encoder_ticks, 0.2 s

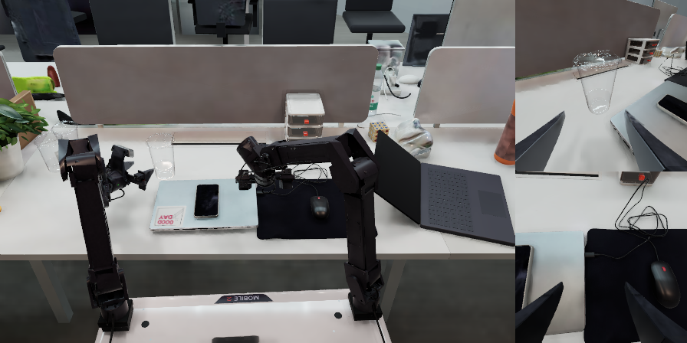R joints 40 103 74 -31 28 36, 381 -80 105, 62 -7 -78, -6 -100 4, 86. L joints 17 119 52 54 49 8, 498 319 95, 83 -52 -18, -53 -85 1, 85. Camera -623 -7 900, 80 -4 -60, -5 -100 0
2501,3217,2889,1697,2369,2453,86,2236,3396,2640,2663,2601,2145,85

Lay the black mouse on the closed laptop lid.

2421,3110,2753,1776,2312,2374,86,2236,3396,2640,2663,2601,2145,86
